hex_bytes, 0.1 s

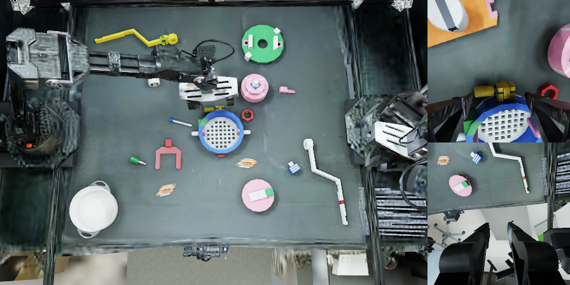R 331 720 131, -26 93 -27, 94 19 -28, 21. L 3 946 339, 18 98 1, 98 -18 3, 67. Camera 990, 0 97 24, 100 0 0

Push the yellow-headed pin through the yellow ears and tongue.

8008008008058087FBAF97F77FE802800800800000
